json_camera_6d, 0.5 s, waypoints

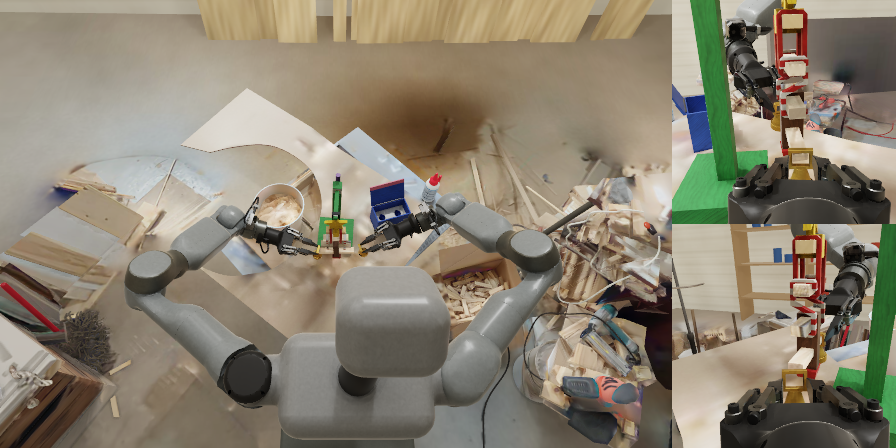R 88 77 1324, -89 43 12, -34 -83 45, 27. L -66 83 1330, 94 30 17, -20 87 -45, 27. Camera 1295, -1 -47 -88
{"right": {"position": [0.088, 0.077, 1.324], "rotation": [-0.297, -0.365, -0.883, -0.335, -0.826, 0.454], "gripper": 0.027}, "left": {"position": [-0.066, 0.083, 1.330], "rotation": [0.286, -0.387, -0.877, -0.197, 0.872, -0.449], "gripper": 0.027}}

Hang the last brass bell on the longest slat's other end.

{"right": {"position": [0.088, 0.077, 1.324], "rotation": [-0.296, -0.365, -0.883, -0.335, -0.826, 0.454], "gripper": 0.000}, "left": {"position": [-0.059, 0.084, 1.327], "rotation": [0.204, -0.436, -0.876, -0.074, 0.886, -0.458], "gripper": 0.000}}
